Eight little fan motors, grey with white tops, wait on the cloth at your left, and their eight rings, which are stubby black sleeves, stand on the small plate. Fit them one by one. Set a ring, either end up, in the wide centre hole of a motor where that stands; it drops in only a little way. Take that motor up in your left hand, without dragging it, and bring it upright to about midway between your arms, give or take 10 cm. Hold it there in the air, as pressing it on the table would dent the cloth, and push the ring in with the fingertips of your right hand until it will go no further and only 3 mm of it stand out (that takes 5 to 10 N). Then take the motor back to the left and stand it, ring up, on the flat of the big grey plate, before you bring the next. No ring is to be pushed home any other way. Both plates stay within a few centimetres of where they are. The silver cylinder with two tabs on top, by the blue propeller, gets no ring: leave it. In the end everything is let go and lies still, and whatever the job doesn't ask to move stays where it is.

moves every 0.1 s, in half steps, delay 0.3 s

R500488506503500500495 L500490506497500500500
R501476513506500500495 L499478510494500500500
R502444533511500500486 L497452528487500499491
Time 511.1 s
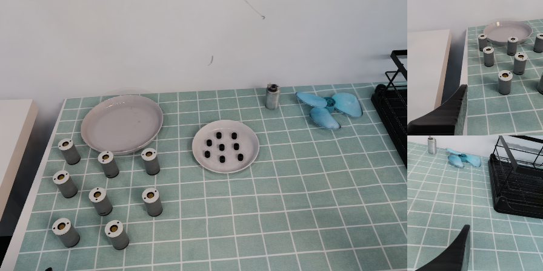C548 R586609293505538592598480503100 L430608293494535594599514502100

R502414549520500500489 L496428544482500496491
R503386571527500498479 L502412572477500492487
R505374586531500497484 L508406592473502487491
R481378599532488493477 L521424610470508487488
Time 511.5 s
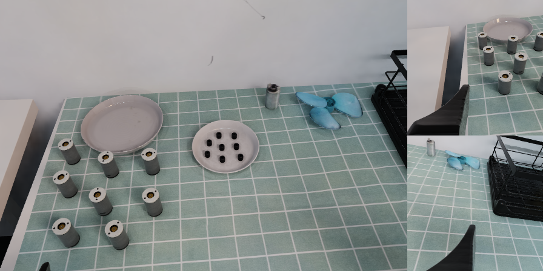C548 R587605295506537593598481502087 L430605295494540591599514501094

R458388605531474488484 L533442620467512490492
R429412601527460487478 L546468627469514492489
R410430597521452490485 L556484628469516495493
R390460580513442496482 L563506627472516497490
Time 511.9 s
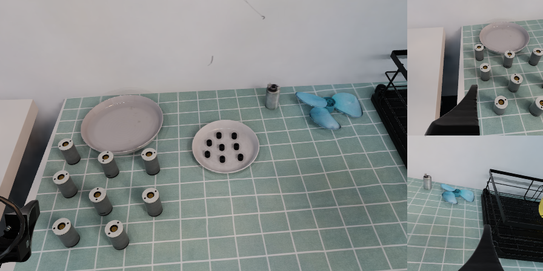C548 R585586311502521598597477503055 L432589312500556583600507495076

R379482566506436500489 L570518623472516497493
R380506545496438504486 L577536615475516497491
R383520530490438507490 L581544611476514499494
R388534513483440509487 L587558603477514500492
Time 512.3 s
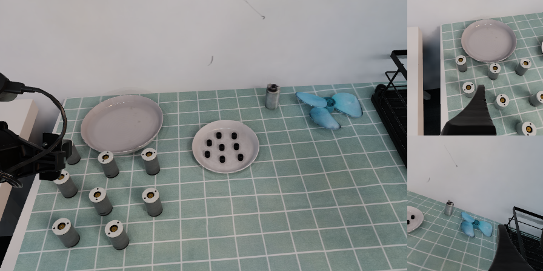C548 R572578324480514597593472524033 L440589331507568573599504486065

R390542501479440510492 L590566597477514500494
R398550487473442510491 L591576584479514502492
R405550477470444510494 L594582576480514503495
R419548471469450509495 L595586563482512504494
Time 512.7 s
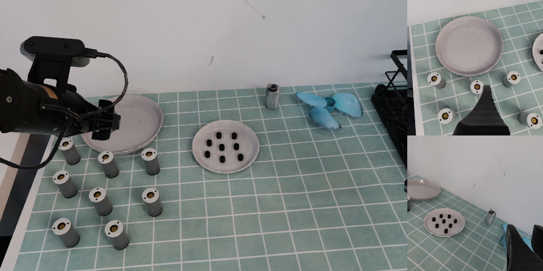C548 R553584330446521582579479558014 L455598351514578560597501476053

R432546469470456507500 L595588555484514504500
R449534475477466506495 L595582540489514503500
R463524480484476504500 L594578531493516501500
R479512487492486503500 L589570521497516500500
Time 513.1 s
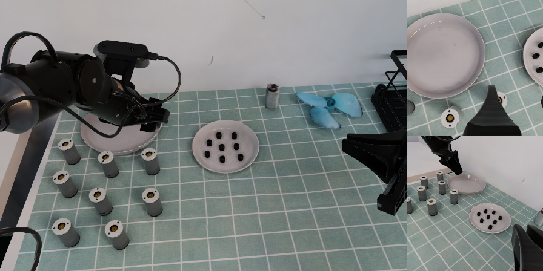C548 R540592326426530560561493579003 L470613362517585550595500468045

R487506493494492503500 L586564518500516500500
R491502497497494503500 L572552515501512499500
R493500499 L561544512503510497500
R494500500 L541530510504506499500
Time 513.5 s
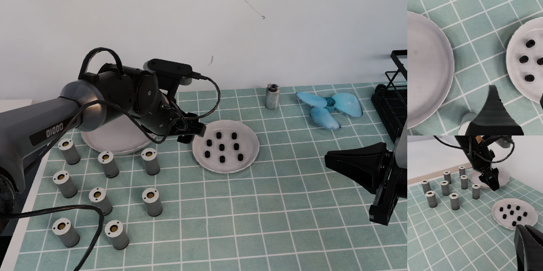C548 R536595324420532551554499584000 L482625365519587545592500461045

R494498500 L528518508504504499500
R494500500 L518506507
R496500499 L513498507
R496500499 L510496507
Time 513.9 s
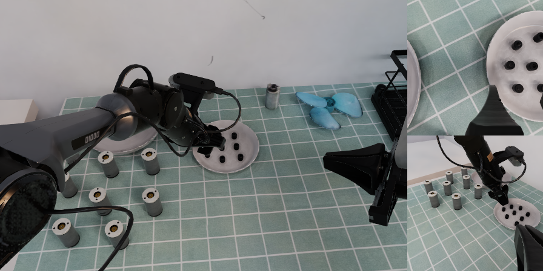C548 R536595324420532550553500585000 L491633366521588543590500456045

R496500499 L510496507
R496500499 L510496507
R496500499 L509496506
R496500499 L509498506
L509498506
L509498506
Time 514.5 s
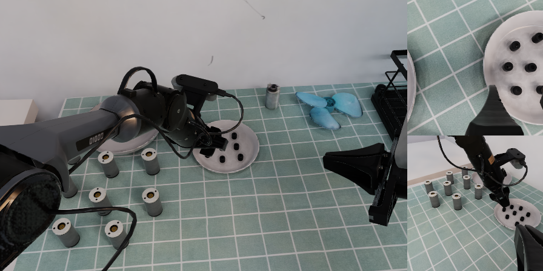C548 R536595324419532550552500585000 L491633366522587543590500456045

L509498506
L509498506
L507498504
L506498503
hold
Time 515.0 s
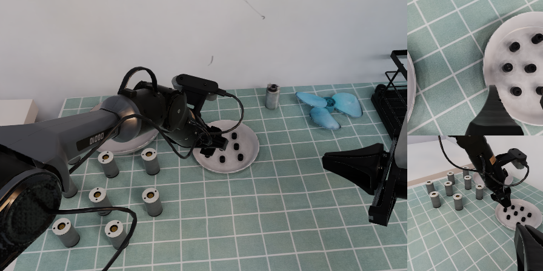C548 R535595324419532549552501585000 L491633366522587544590500456045

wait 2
L504510499500502500494
L508520497500502500494
L510524496500502500492
L510528493500504500495
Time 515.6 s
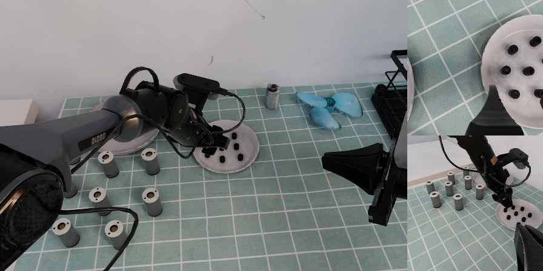C548 R535595324419532549552501585000 L492633367522587545590500455043

L504528493499502501493
L500528492497502500495
L500524492496500501493
L499522493497502503495
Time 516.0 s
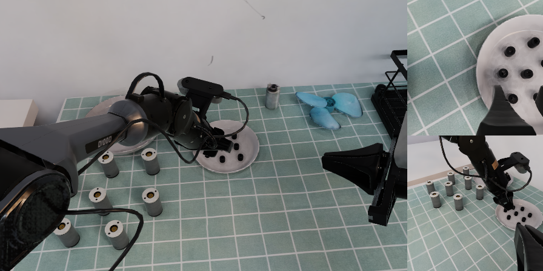C548 R535595324419532549552501586000 L494636367523586545589500454033

L499518493497500500493
L497516494499500501495
L497514494
L496514493
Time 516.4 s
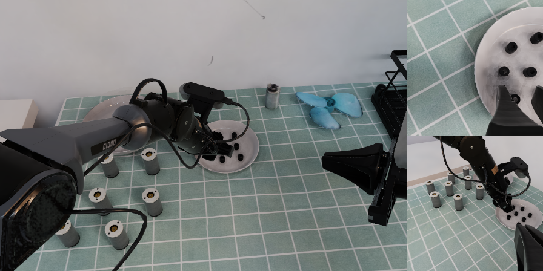C548 R535595324419532549552501586000 L494639367523586545589500454025

L496512493
L496510493
L496510493
L496508493
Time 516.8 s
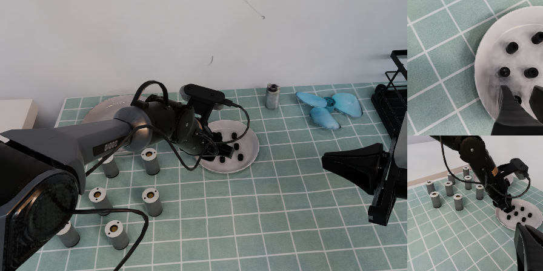C548 R535595324419532549552501586000 L494639367523586545589500454022

L496510493
L497510492
L496510493
L496508493
L496508493
L496510493
L496508493
L496508493
L496508493
L494512489
L491516486
L494514489
L496506493
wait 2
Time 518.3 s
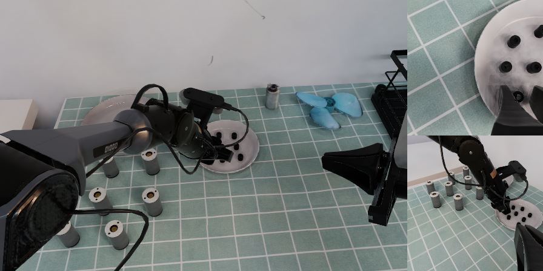C548 R535595324419532549552501586000 L494641365523587544589500454022

hold
hold
hold
hold
hold
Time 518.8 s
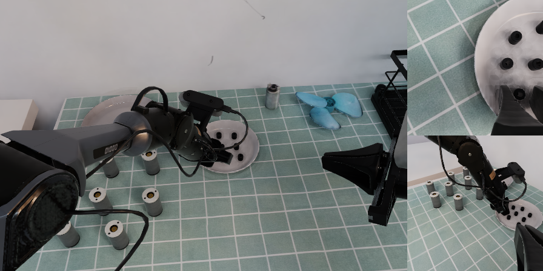C548 R535595324419532549552501586000 L494642365523587544589500454022

L500496500
L501494501
L501494501500500500485
L501494501500500500485
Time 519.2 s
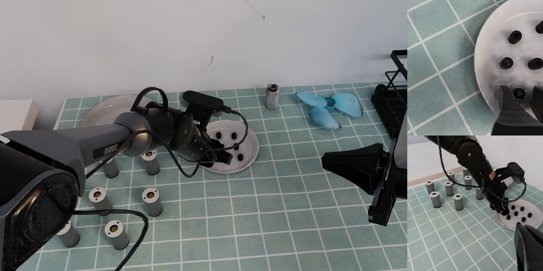C548 R535595324419532549552501586000 L493642365523587544589500454022

L501494501500500500493
L501494501
L501494501
L500494503
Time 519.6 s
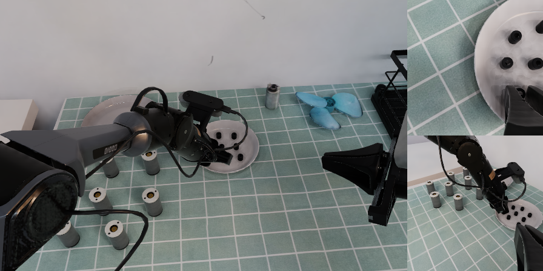C548 R535595324419532549552501586000 L493642365523587544589500454011

L500494503501500499504
L500496503
L501496504
L500496503
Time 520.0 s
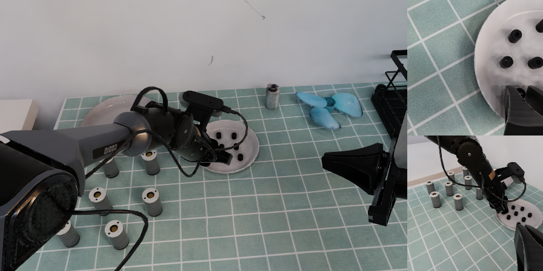C548 R535595324419532549552501586000 L493642365522587544589500454011

L500496503
L500498503
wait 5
L500490503
L500482503
L494462497
L490446493
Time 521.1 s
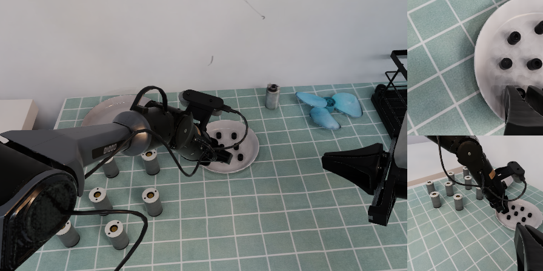C548 R535595324419532549552501586000 L493641365523587544589500454011

L473430476497496500500
L457424464497494500500
L429436438496490501500
L409452419496488501500
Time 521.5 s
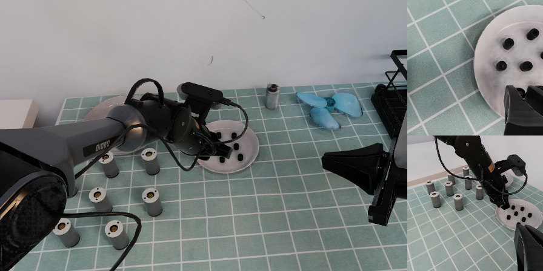C548 R535595324419532549552501586000 L493635364523586545589500454011

L396474400493486501500
L392486393496484501500
L390490389497482500500
L390492389499480499500
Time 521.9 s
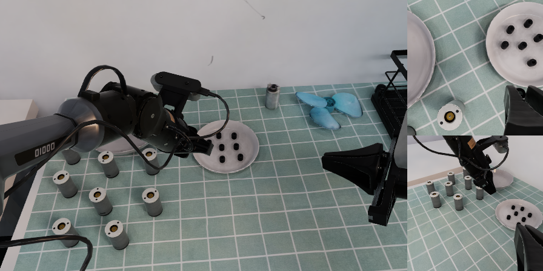C548 R535595324419532549552501586000 L482623354521586546590501457011

L389494393500476500500
L392498396500474500500
L393506414499470499500
L395512433500466500500
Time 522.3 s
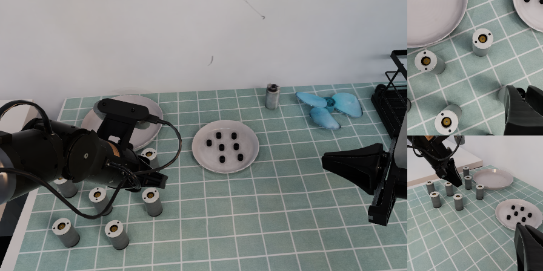C548 R535595324419532549552501586000 L462620333516587547595500468011

L408518460500468500500
L422522479500470500500
L446518495500478500500
L465514499500486500500
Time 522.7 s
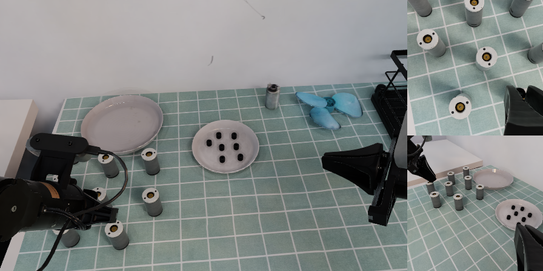C548 R535595324419532549552501586000 L445621320508587549599500485011

L482510502500492500500
L490508499
L496508499
L496508499
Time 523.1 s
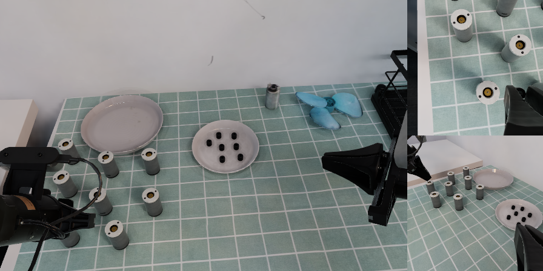C548 R535595324419532549552501586000 L438622319503587550600500493011

L496506499
L496506499
L496506499
L496506499
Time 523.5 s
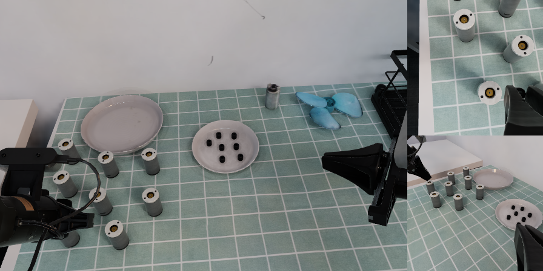C548 R535595324419532549552501586000 L438623320503586550600500495011

L496506499
L496506499
L496506499
L496506499
L497506497
L499506499
L499506499
L487510499497494500500
L475516500497490500500
L470520499497488500500
L473522499497490500500
L483520500499494499500
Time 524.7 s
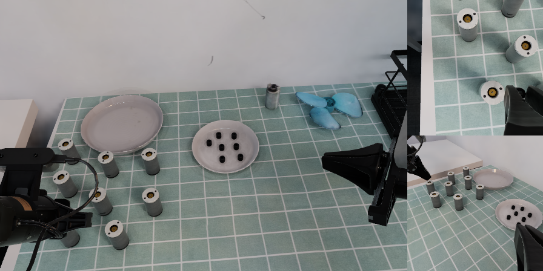C548 R535595324419532549552501586000 L436623320501586550600500497011

L489518500
L497514500
L500514500
L501512499
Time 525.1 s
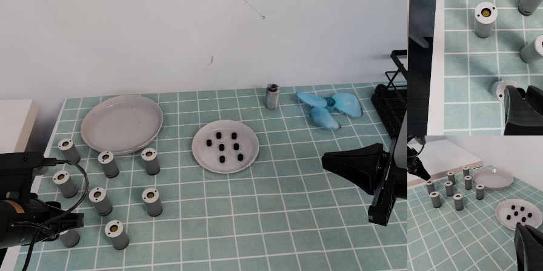C548 R535595324419532549552501586000 L432625320499587550600500502011

L501510499
L501510499
L501508499
L501508499
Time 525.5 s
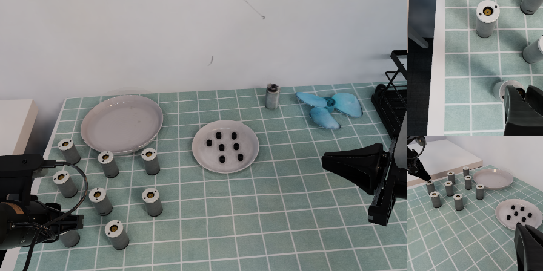C548 R535595324419532549552501586000 L432626320499586550600500502011

L501506499
L501506499
L501506499
L501506499
L501506499
L501506499
L501504499
hold
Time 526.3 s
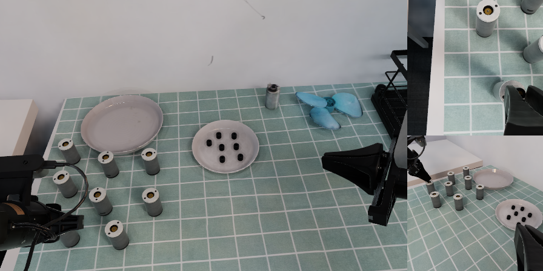C548 R535595324419532549552501586000 L432627320499587550600500502011

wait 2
L500508497
L500514497497500500500
L500514497
L500508500
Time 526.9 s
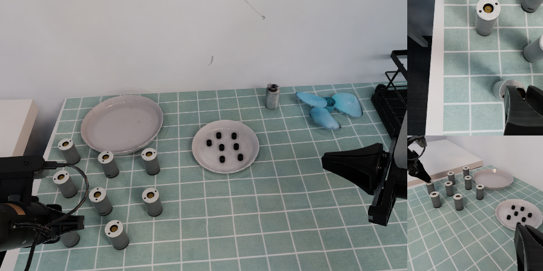C548 R535595324419532549552501586000 L432627319499587550600499502011

hold
hold
hold
hold
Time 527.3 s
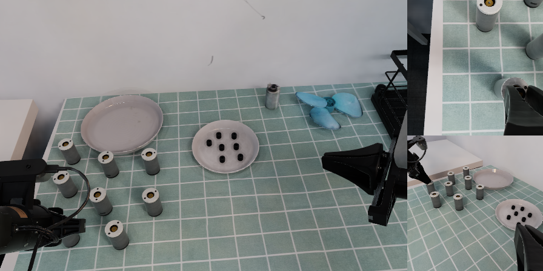C548 R535595324419532549552501586000 L432629319499588548600499502011

L500500500500500500533
L500500500500500500533
L500500500500500500522
hold
hold
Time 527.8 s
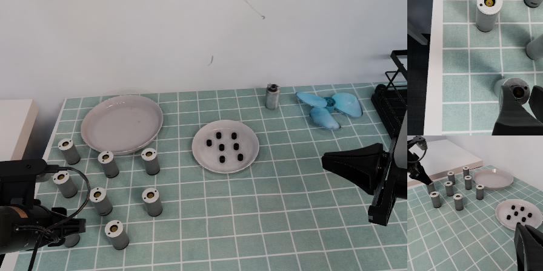C548 R535595324419532549552501586000 L432629319499587548600499502039

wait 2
L501504501507500501500
L500508503513500501500
L499518504524502501500
L501520507533504501500
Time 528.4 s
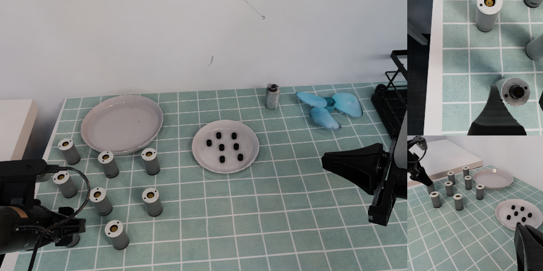C548 R535595324419532549552501586000 L432629319499587549600499503043

L501516507528504503500
L506510508527504501500
L506508508525504500500
L504512507525504500500
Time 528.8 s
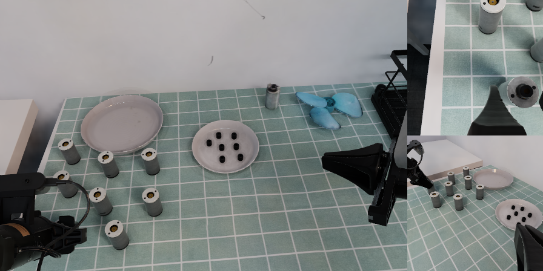C548 R535595324419532549552501586000 L431633319498580561600500503043

L504508507523504500500
L504508507521504501500
L504508507521502501500
L504504504514502500500
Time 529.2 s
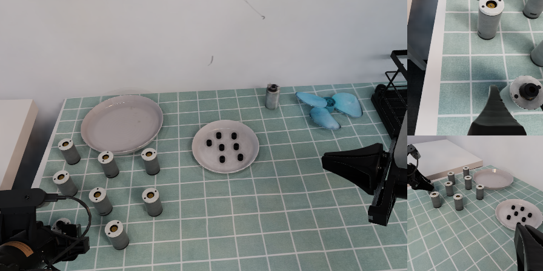C548 R535595324419532549552501586000 L432635320499571570600500502043

L503498503508502500500
L503496503
hold
L504502499
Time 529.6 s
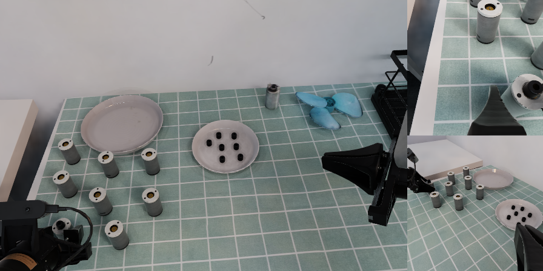C548 R535595324419532549552501586000 L432636321499565576600500502043

L504500499
hold
hold
hold
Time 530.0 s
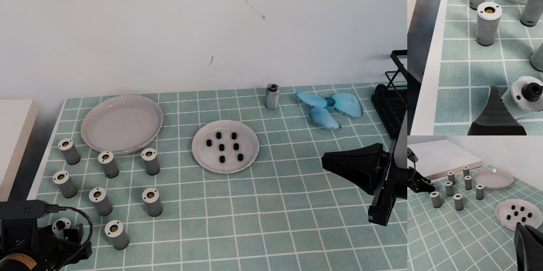C548 R535595324419532549552501586000 L432636321499565576600500502043

hold
hold
hold
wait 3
L501500501500500500470
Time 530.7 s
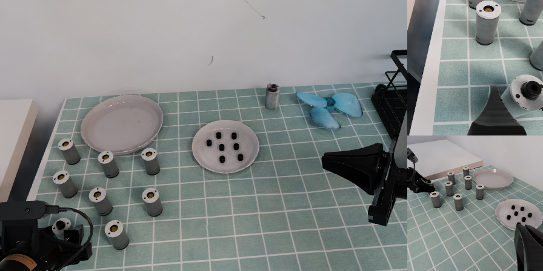C548 R535595324419532549552501586000 L432636321500565576600500501043

L501500501500500500470
L501500501500500500483
L501500501500500500485
L501500501500500500485
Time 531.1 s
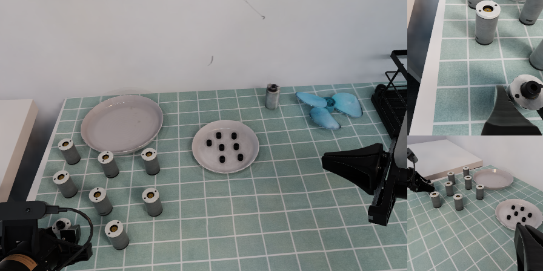C548 R535595324419532549552501586000 L432636321500565576600500501029

L501500501500500500485
L501490501
L501480501
L499452501
L500426506
L507406510503502500490
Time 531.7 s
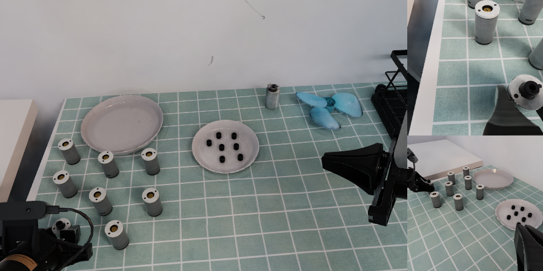C548 R535595324419532549552501586000 L432636320500566575600500500030

L517400511503506500490
L550416512503518500490
L578432515504528499490
R490500504500498500500 L612454520506540500490
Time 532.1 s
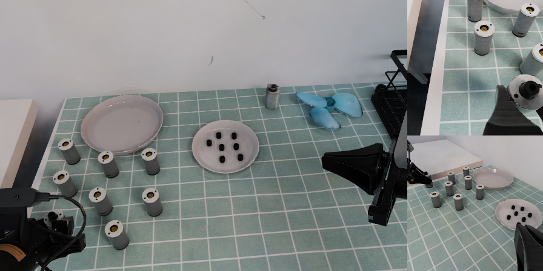C548 R535595324419532549552501586000 L433624320500566575600500500030

R482498507500494500500 L636468525507548499490
R461498517500486500500 L652476529510550499490
R445496524500480500500 L656484530507550499490
R422498530499474499500 L659482533508546497490
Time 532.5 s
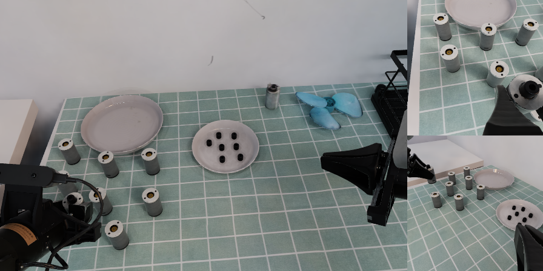C548 R534595324418532548551501586000 L446617322513565575599499483030

R407498532499470499500 L660480534508542494490
R404502529500470500500 L656480533511538494490
R408506525500472500500 L650482530511534494490
R425510516500480500500 L629486526508526494490
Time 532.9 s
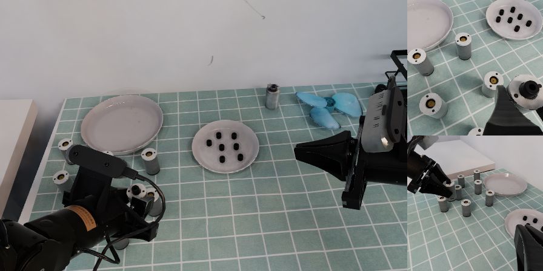C548 R522594329412532536538501593000 L474617325536565567588500453030

R441510509499484499500 L609488523507520496490
R462508504499490499500 L574490519506512494490
R475508503 L550490515504508496490
R487506501 L528488514504504496490
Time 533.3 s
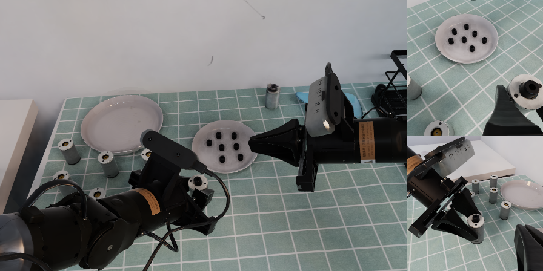C548 R510596332408532525526501596000 L494618328547563562579500439030

R496504501 L518484513504502496490
R500500506 L513484510504500496490
R501500504 L510484510504500496490
R501500504 L509484508504500496490
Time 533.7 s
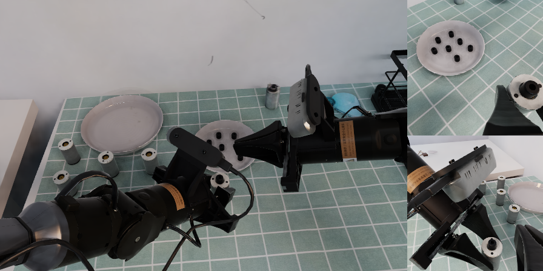C548 R505597332408532520522501598000 L501619329550563559577500436030

R501500504 L509484508504500496490
R501500504 L509484508504500496490
R501500504 L509484508504500496490
R501500504 L509484508504500496490
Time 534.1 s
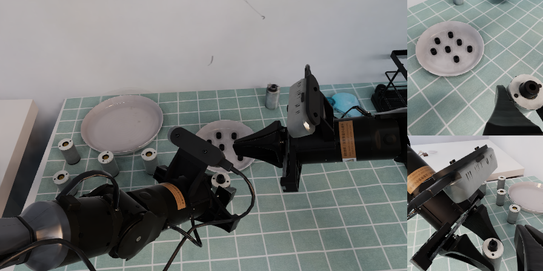C548 R505597332408532520522501598000 L501618329550563559577500436030

R501500504 L509484508504500496490
L509484508504500496490
L509486508
L507488507
L504494504
L503498503
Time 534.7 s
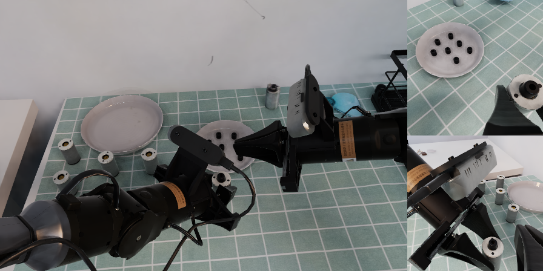C548 R505597332408533521523501597000 L501618330550562560577499436030

L501498501
hold
hold
R490508496500496500500
